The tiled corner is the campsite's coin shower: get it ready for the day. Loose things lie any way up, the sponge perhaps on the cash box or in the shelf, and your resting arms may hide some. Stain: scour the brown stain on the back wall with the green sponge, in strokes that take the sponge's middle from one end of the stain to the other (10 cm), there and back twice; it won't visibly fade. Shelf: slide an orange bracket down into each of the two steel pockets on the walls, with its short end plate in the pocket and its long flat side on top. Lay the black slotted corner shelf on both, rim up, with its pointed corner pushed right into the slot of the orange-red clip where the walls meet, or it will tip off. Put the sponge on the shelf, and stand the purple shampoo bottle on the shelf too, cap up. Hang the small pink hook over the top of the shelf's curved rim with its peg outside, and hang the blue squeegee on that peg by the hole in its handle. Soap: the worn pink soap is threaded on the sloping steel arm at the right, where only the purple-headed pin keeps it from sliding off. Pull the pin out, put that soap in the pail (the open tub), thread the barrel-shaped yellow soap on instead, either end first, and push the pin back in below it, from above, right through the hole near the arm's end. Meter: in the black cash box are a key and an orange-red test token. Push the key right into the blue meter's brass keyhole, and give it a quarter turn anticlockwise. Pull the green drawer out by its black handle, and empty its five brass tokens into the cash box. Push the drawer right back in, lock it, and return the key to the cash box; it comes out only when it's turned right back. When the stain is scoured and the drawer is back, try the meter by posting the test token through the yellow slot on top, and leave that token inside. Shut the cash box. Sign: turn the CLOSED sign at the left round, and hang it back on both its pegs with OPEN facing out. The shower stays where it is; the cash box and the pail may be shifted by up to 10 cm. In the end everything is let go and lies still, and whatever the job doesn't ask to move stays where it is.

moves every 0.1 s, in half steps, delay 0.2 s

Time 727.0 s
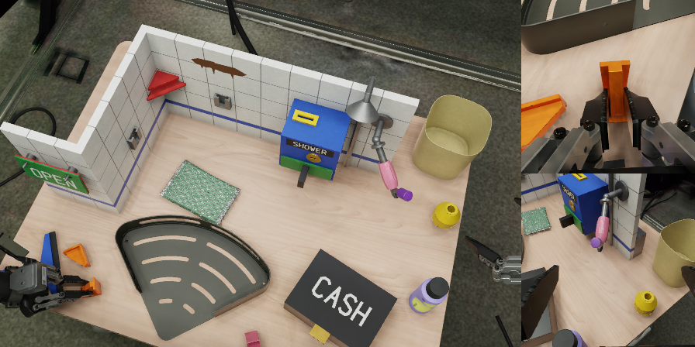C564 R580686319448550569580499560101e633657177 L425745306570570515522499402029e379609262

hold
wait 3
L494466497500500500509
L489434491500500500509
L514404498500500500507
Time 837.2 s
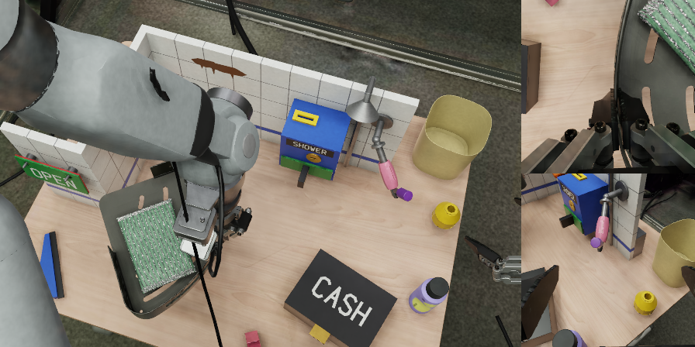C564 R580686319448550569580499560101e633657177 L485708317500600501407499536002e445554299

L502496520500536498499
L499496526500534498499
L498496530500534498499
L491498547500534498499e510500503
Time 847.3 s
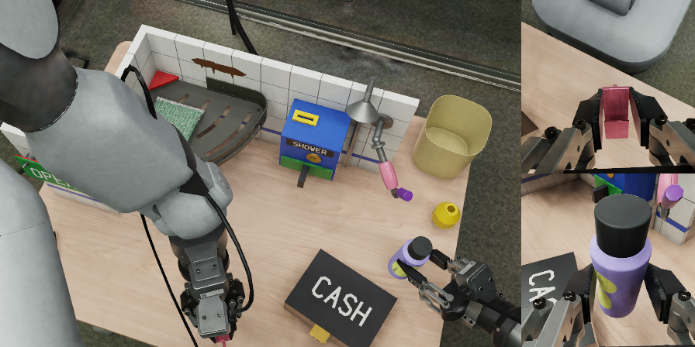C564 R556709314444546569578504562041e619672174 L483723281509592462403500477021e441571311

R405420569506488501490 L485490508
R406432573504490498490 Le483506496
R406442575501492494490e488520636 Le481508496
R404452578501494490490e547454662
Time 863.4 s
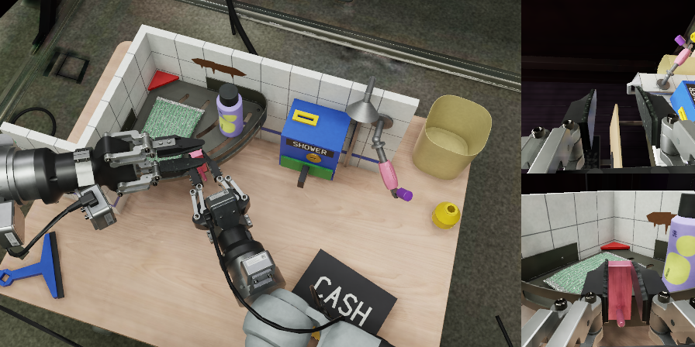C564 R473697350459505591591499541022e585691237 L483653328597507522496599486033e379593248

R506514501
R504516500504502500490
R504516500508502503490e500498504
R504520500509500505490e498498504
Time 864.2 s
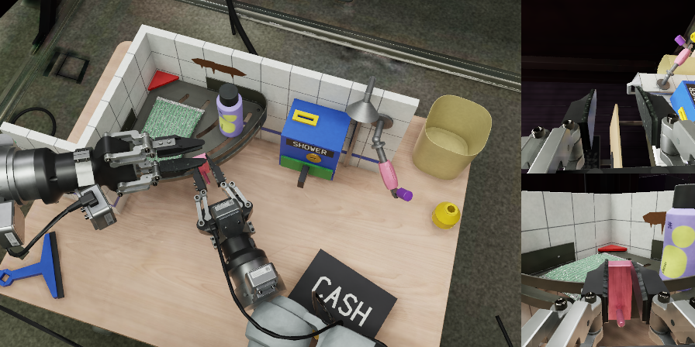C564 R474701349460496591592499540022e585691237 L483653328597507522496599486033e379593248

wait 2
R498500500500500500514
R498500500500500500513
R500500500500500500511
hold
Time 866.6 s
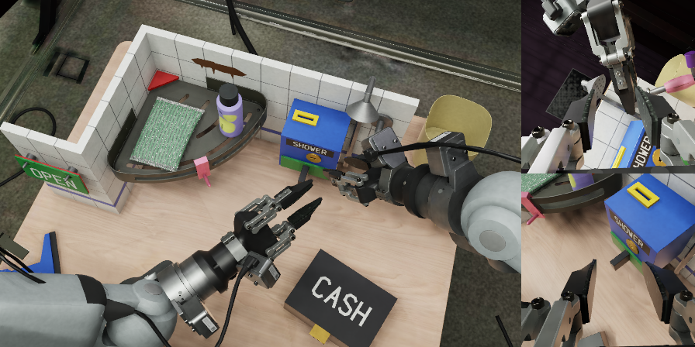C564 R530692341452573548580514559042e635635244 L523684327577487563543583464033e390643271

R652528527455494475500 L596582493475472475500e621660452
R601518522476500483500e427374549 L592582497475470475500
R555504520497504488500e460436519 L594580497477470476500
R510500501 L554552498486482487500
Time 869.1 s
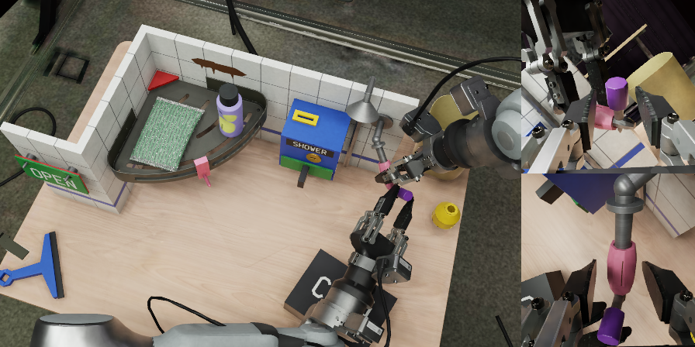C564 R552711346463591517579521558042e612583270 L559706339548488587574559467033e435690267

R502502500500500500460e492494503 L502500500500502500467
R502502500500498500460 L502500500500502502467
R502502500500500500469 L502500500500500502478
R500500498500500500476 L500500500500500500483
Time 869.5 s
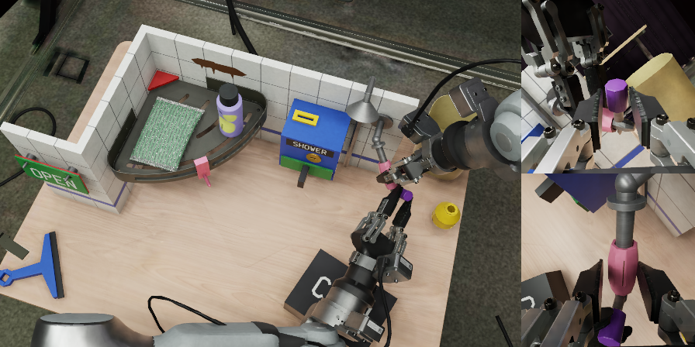C564 R552712346463591517579521558027e612583270 L560706338549488587573559467020e435690267

R500500500500500500476 L500500500500500500483
R500502498500500500476 L500500500500500500483
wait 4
L502498500
L504494500
L507490495
L509484491
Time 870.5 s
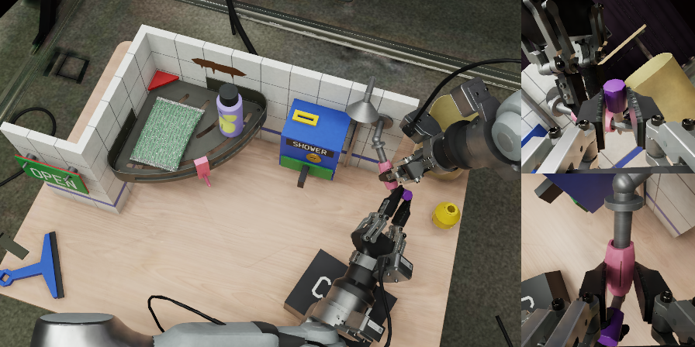C564 R552711346463591517579521558024e612583270 L560706338549488587573560467018e435690267

L511480487
L510478485
L510478485
L512478484
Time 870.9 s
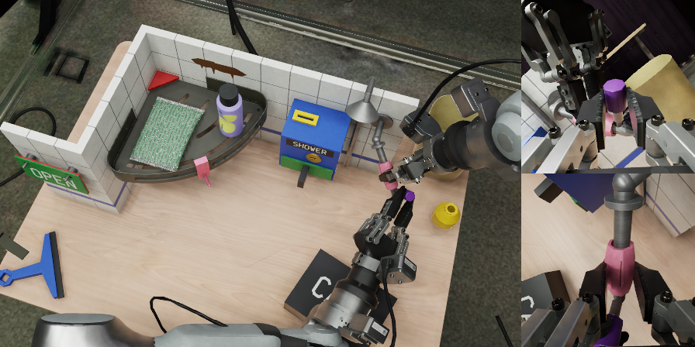C564 R552712346463591517579521558024e612583270 L561704337548489587573560467018e436690267

L512480484
L510480485
L505488489
L503494494
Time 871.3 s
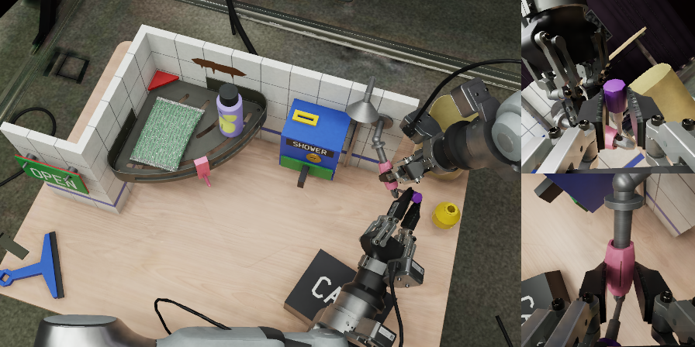C564 R552712346463591517579521558024e612583270 L562701335548489587573560467018e436690266

L504498496
L502498496
hold
hold
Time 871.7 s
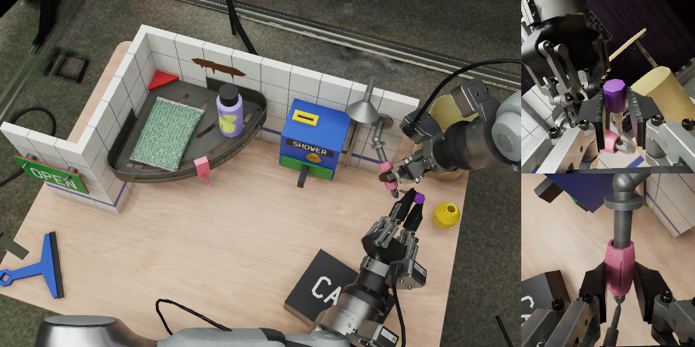C564 R552712346463591518579521558024e612583270 L563700334549488587573560467018e436690266

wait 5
L494498497
L487498493
L485500492
L485498490
Re488490503 L485498490500502498490
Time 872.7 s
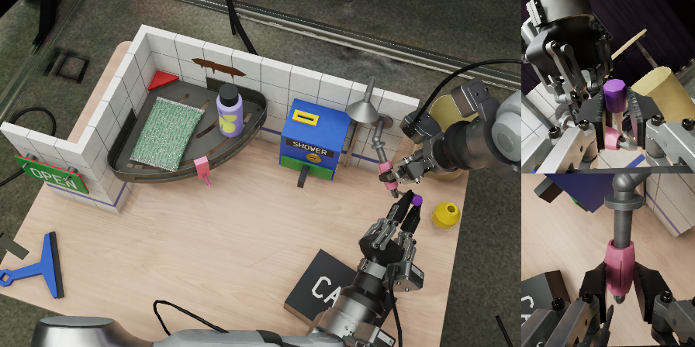C564 R552712346463591517579521558024e612583270 L561699333549488587573560467018e435690266

Re487488506 L485498492
L483498492
L485498492
R502498498 L485498492
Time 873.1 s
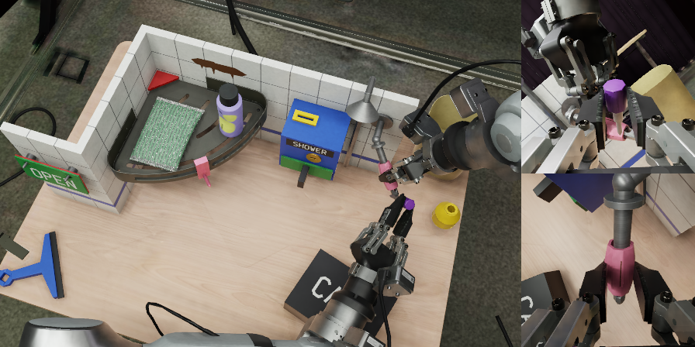C564 R552712346463591518579521558024e610582271 L557699331549488586573559467018e431689265

R504498496 L485498492498502498490
R505504491 L485498490
R507508487 L485498490
R508510483 L485498490
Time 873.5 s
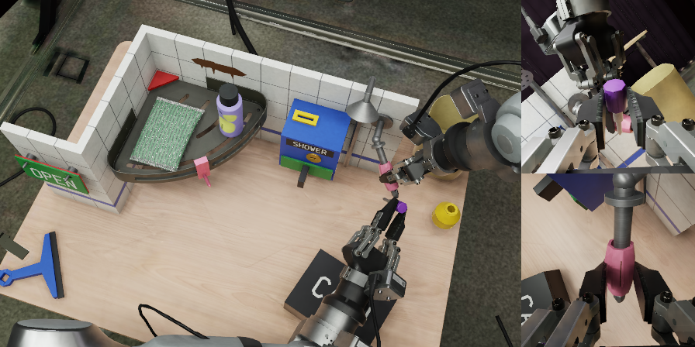C564 R552712346463591518579521558024e610582270 L555699330550488586574558466018e428688264

R510512481 L485498492
R510514479 L485498492
R511516477 L485498492500500498490
R511516477 L483498492
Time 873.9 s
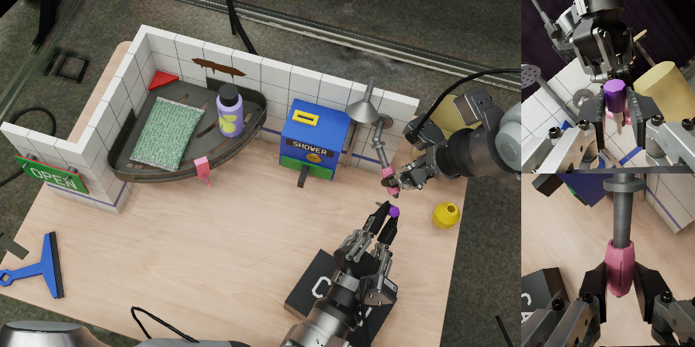C564 R554713344463591519579520558024e612582269 L551698328550488586574558465018e424686264

R511516477 L483498492
R511516477 L485498490498502498490
R511516477 L487498489
R511516477 L491500495
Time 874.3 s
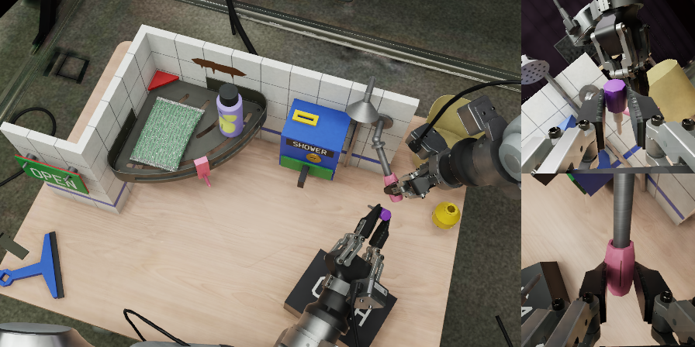C564 R555715341463591519579520558024e613583268 L548698326550488586574557465018e422685263

R512516479
R512514479
R510514481
R508512483
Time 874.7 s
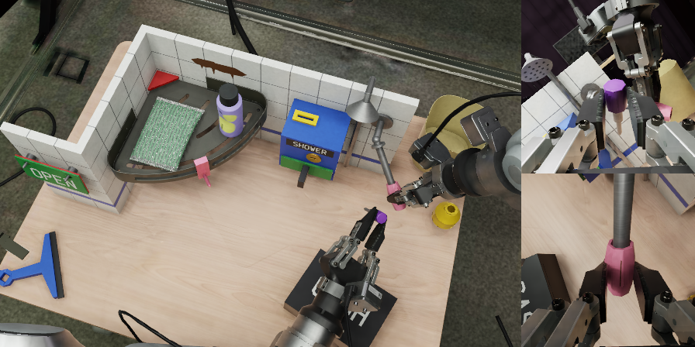C564 R556717338463591518579521558024e615583268 L547698325550488586574557464018e420684262

R510512481
R508510485
R508512485
R507510487
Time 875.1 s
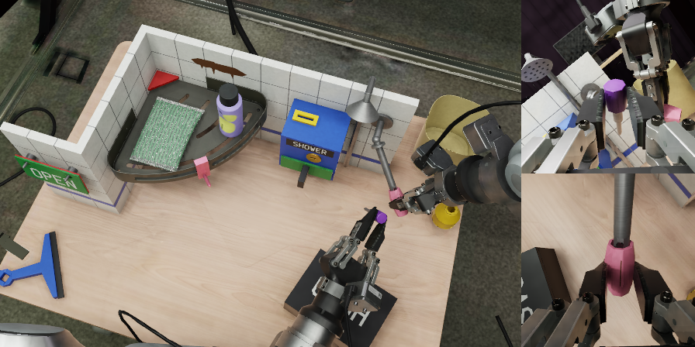C564 R557719337463591519579521558024e616583267 L547698325550488586574557464018e420684262

R505506491
R504504496
R504502496
R502502496
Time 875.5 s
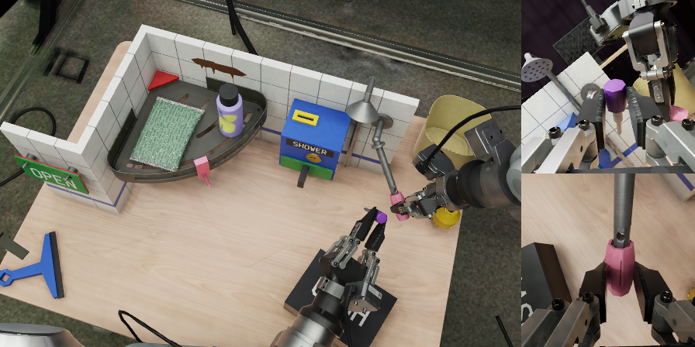C564 R558720335463591518579521558024e617583265 L547698325550488586574557464018e420684262

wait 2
R518502484500504498490
R536500468502508496490
R559462489505516493490
R569424520507522491490
R568428565515516494490
R561450592522508495490e520502478
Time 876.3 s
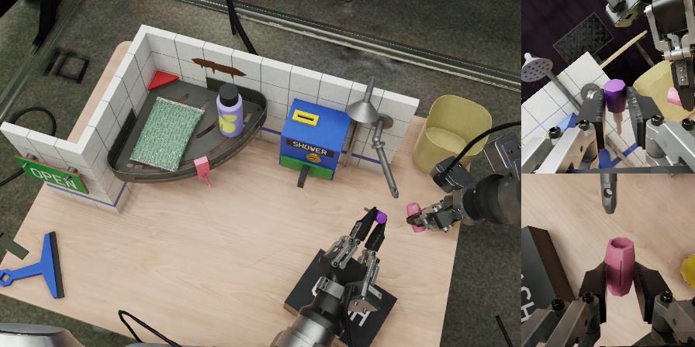C564 R566716331467592521584518551024e621581261 L547698325550488586574557464018e420684262

R557476606522504497490e516530500
R548488615522500499490
R548502615513500494490
R554510615507500491490
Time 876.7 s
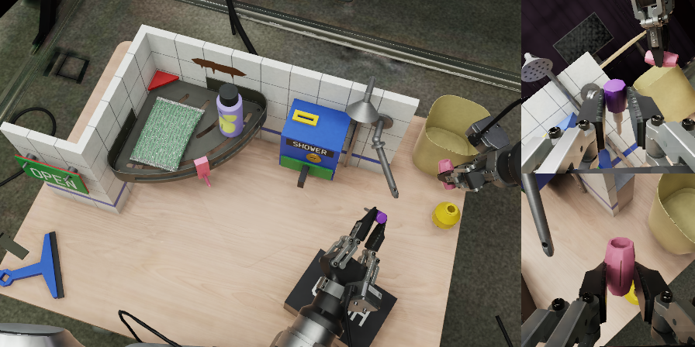C564 R578708351470588536586509550024e622581259 L547698325550488586574557464018e420684262

R559522608494504483490e450552570
R574538598481510474490e427564585
R538516568488506485490
R520496536
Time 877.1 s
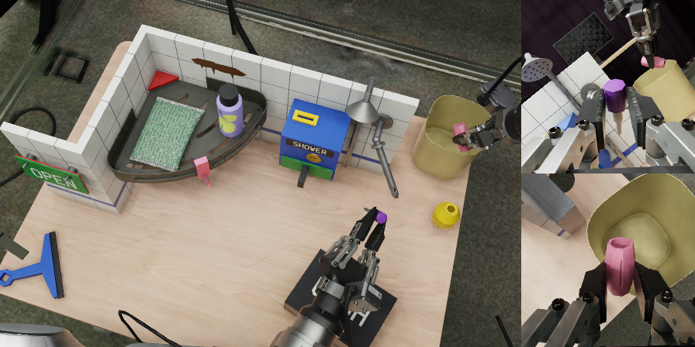C564 R589714369482594530588502548024e616589269 L547698325550488586574557464018e420684262

R513494511
R505498505
R504498504
R504498504
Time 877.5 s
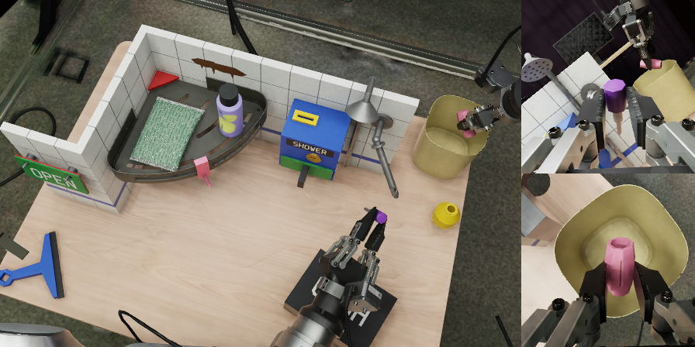C564 R591714373484594530588500547024e610593275 L547698325550488586574557464018e420684262

R504498504
R504498504
R504496504
R504496504
R502498504
R502498502
hold
hold
R502498504
R502498504
R502498502
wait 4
R499518506
R495540513
R490554515
R488556518
R488556519
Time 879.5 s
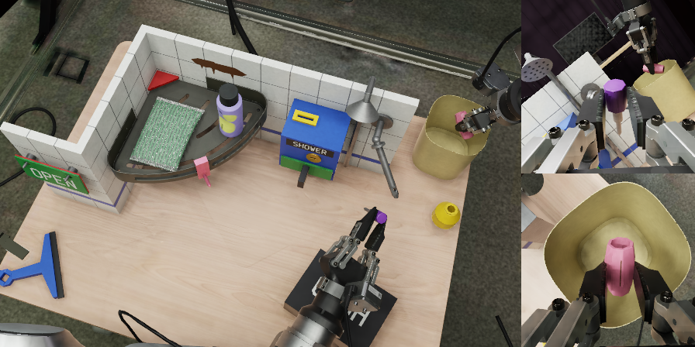C564 R591719375484594530588500547024e609597276 L547698325550488586574557464018e420684262

R488556521
R490550519
R492540517
R494532515
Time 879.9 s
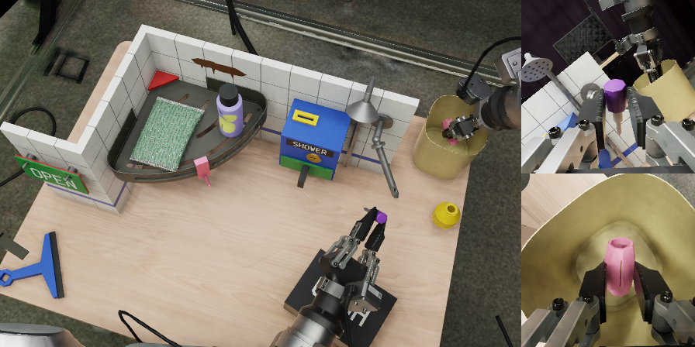C564 R589731378484594530588500547024e605607280 L547698325550488586574557464018e420684262

R495518511
R495514509e502522500
R495516509e502524500
R493516507
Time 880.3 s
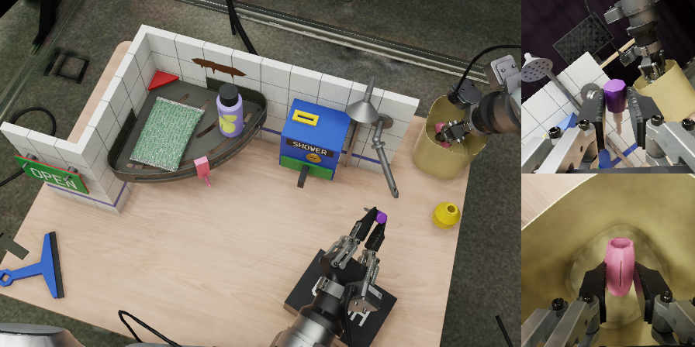C564 R588737381485594530588499547024e602614282 L547698325550488586574557464018e420684262

R497514506
R493512507
R495514507
R495514507
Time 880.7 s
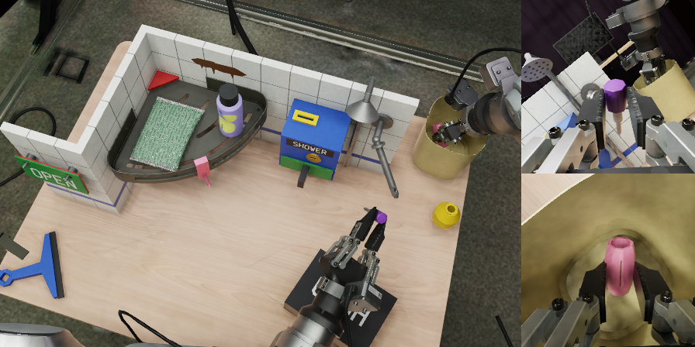C564 R587740382484594530588500547024e601618282 L547698325550488586574557464018e420684262

R496508504
R498502502
hold
hold
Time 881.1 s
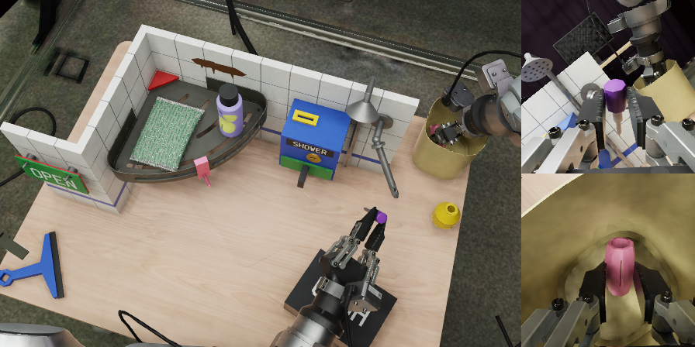C564 R587742382484594530588500547024e600620283 L547698325550488586574557464018e420684262

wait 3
R498500500502500500514
R498500500502500500509
R502500500500500500507
R507496505
R506498503
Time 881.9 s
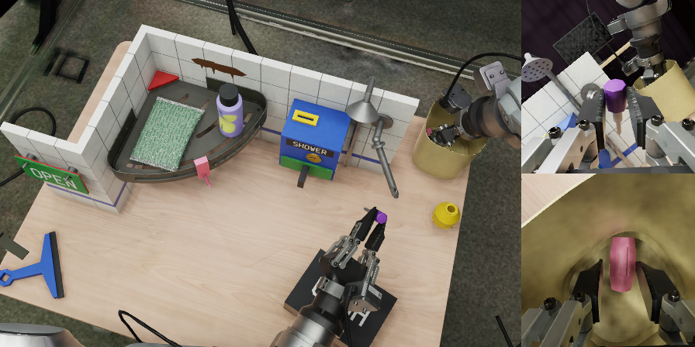C564 R586742382484594530588500547032e600620283 L547698325550488586574557464018e420684262

hold
R508456483
R516408468
R525380471
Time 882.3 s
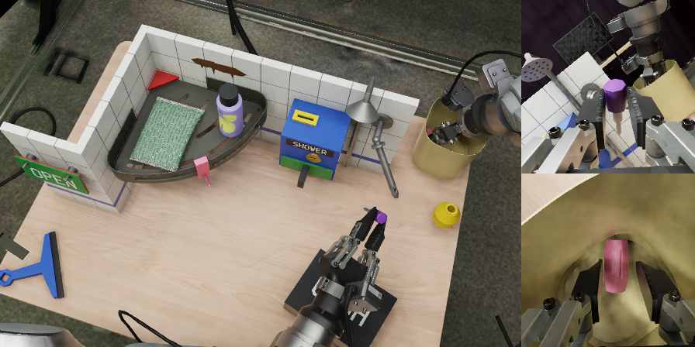C564 R586740380483594529588501548032e602615281 L547698325550488586574557464018e420684262

R516382468
R511402456515498510537e582418426
R512416450531496521537e611444394
R508452435540492532527
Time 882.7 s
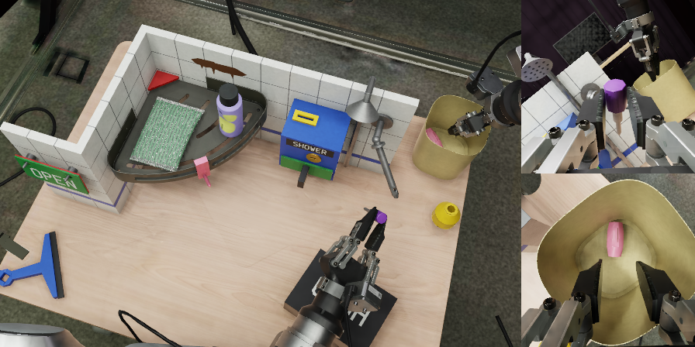C564 R591716375481592535588500548042e616600271 L547698325550488586574557464018e420684262

R493474438549488539509
R497500426549488541500
R498516418547488541500
R503542409547486539500
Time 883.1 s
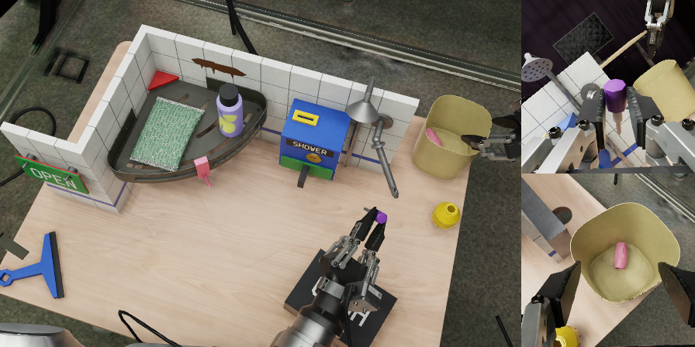C564 R592707364456566562583503556069e635602250 L547698325550488586574557464018e420684262

R509564404549484537500e525646441
R517596403535486526500e503660455
R526614408526488519500
R521616423519488512500
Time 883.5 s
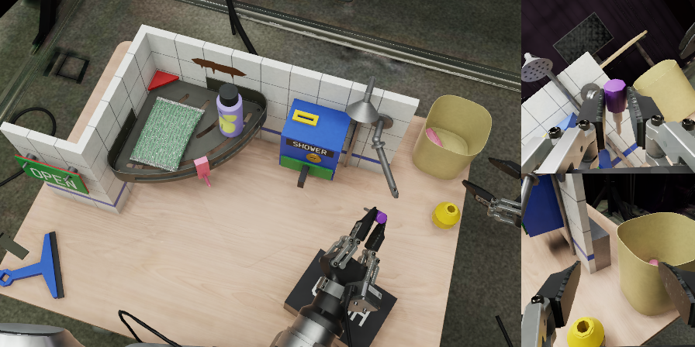C564 R591714347436531570575503567069e642623237 L547698325550488586574557464018e420684262

R524628431511492505500
R526574467
R526526497500508502500
R513496507
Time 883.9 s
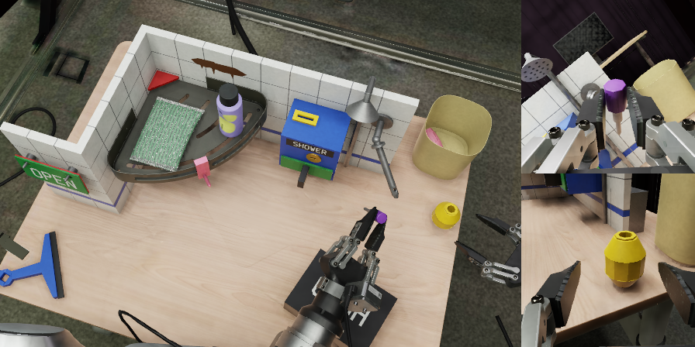C564 R593738330427517566567500574069e636654228 L547698325550488586574557464018e420684262

R502496504
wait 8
R482504518500502500500
R467508532500504500500
R465506528
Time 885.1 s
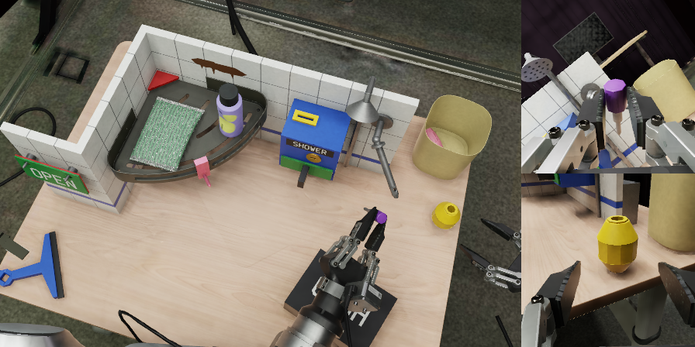C564 R594738332428517568569500573069e634658227 L547698325550488586574557464018e420684262

R472506521e487522493
R482508522500504498500e486526487
R487502524502506502500
R487504514
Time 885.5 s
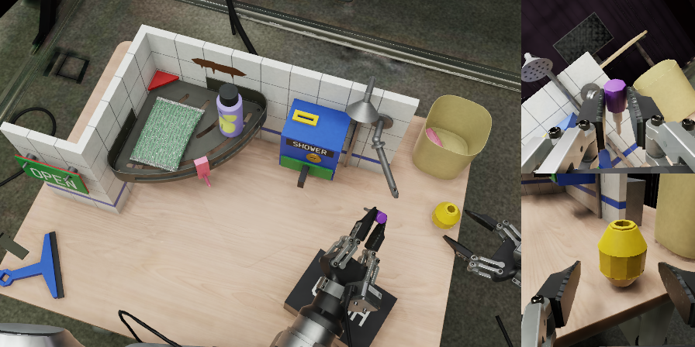C564 R588739337428518568569500573069e632660228 L547698325550488586574557464018e420684262

R489506511
R491506511
R491504511e489520489
R491504513e488522485
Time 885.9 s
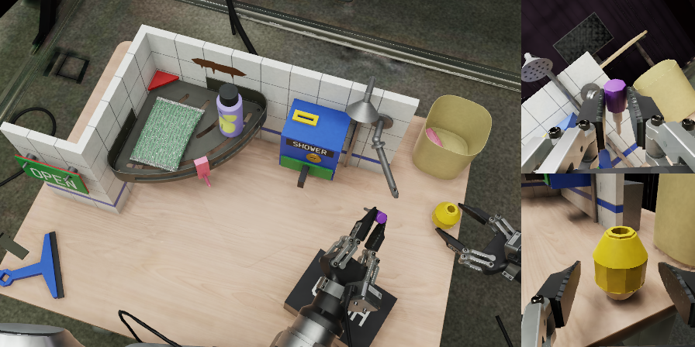C564 R585739340429517568569500572069e630663228 L547698325550488586574557464018e420684262

R494502515
R495504507
R498504500500502500460
R502504500498502500460
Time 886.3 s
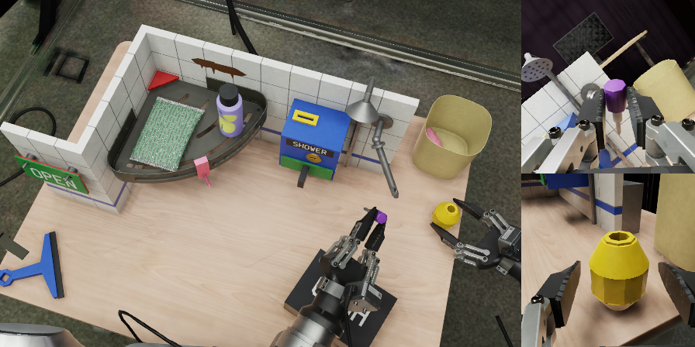C564 R583739342429516569570499572069e628665228 L547698325550488586574557464018e420684262

R502504500498502498460
R504504500500502498460
R502504500500500500460e495508495
R502504500500500500460
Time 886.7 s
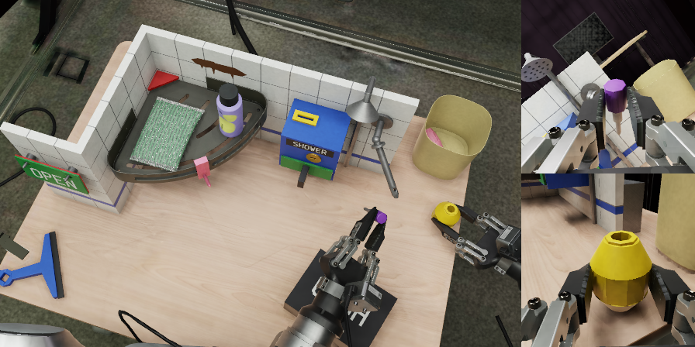C564 R583739342430517569570500572045e628666227 L547698325550488586574557464018e420684262

hold
hold
hold
hold
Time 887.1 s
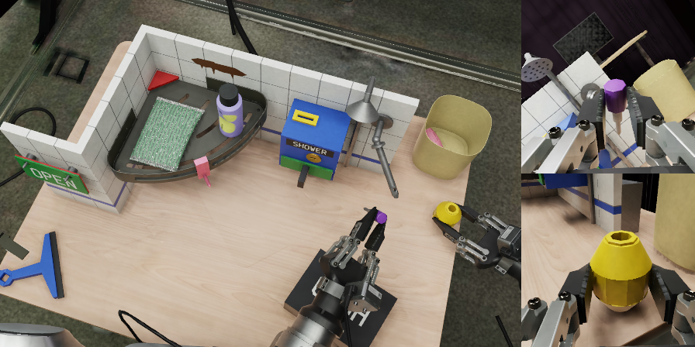C564 R583739343430517569570500571045e629665226 L547698325550488586574557464018e420684262

hold
R500472496
R499440494498500498490
R493420461484500486490
R479412426473498475490e584384390
R460404402463498472490e567374383
R447398406459502473490
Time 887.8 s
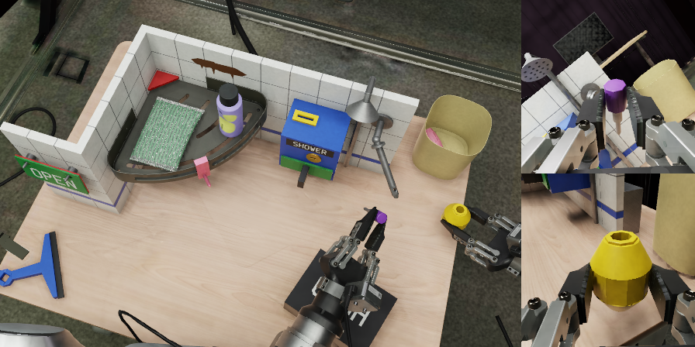C564 R586730333434535566571501570045e639651214 L547698325550488586574557464018e420684262

R437400429455508477490
R436410453451518480490
R426450490450510486490
R421488517448500490490
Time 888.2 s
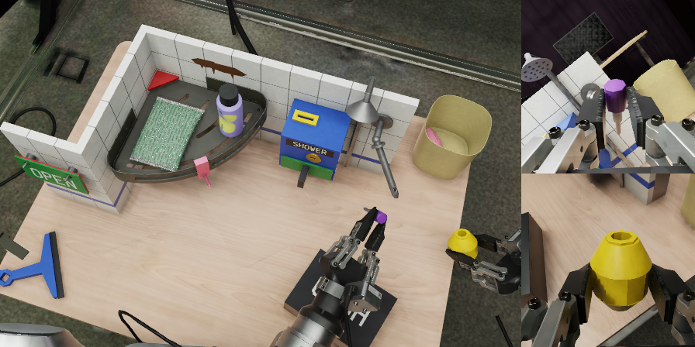C564 R579718318447566553578512562045e647633202 L547698325550488586574557464018e420684262

R436542552459484497490
R461580567472468501490
R482558571480482502490
R484510574490494499490
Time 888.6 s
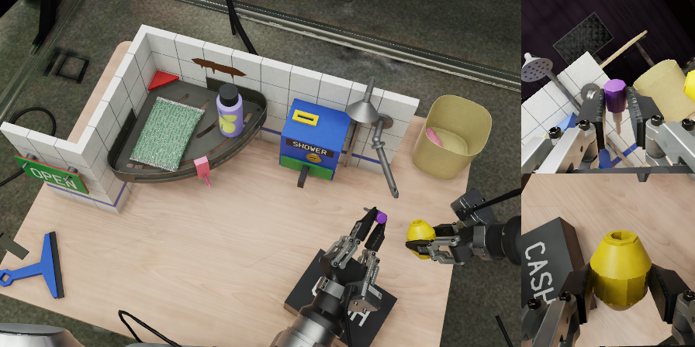C564 R561722323446582520571531563045e644631227 L547698325550488586574557464018e420684262

R491486545e480472557
R502492516
R508502501
hold
